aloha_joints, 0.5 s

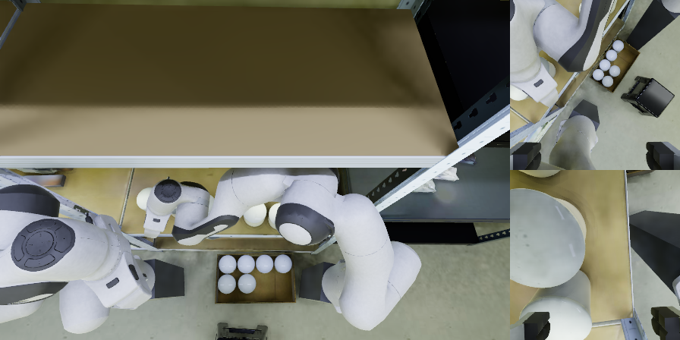R joints -36 42 28 -103 -30 162 -129, 233 303 130, 3 41 -91, -99 12 1, 77. L joints 8 -77 -3 -154 -2 79 25, 33 224 442, 2 -2 -100, -81 -59 0, 78. Camera -23 -48 1092, 41 0 -91, 2 -100 1
[0.148, -1.342, -0.054, -2.696, -0.041, 1.383, 0.437, 1.00, -0.629, 0.739, 0.494, -1.790, -0.530, 2.827, -2.260, 0.98]

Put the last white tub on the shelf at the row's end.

[0.148, -1.342, -0.054, -2.696, -0.041, 1.383, 0.437, 1.00, -0.616, 0.699, 0.483, -1.811, -0.534, 2.812, -2.225, 1.00]
